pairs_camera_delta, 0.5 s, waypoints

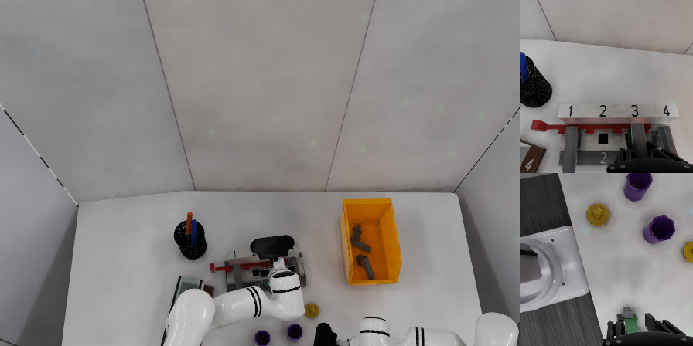R 217 477 1222, 0 48 88, 20 -86 47, 37. L 43 256 1285, -3 6 100, 99 -11 4, 18. Camera 1359, 0 -48 -88

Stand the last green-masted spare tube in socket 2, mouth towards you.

R: position x=-2 y=+5 z=+9 rotation rx=+0.0 ry=-0.1 rz=-0.1 grip=+1 | L: position x=-2 y=+5 z=+9 rotation rx=-0.4 ry=+0.2 rz=-0.1 grip=-18
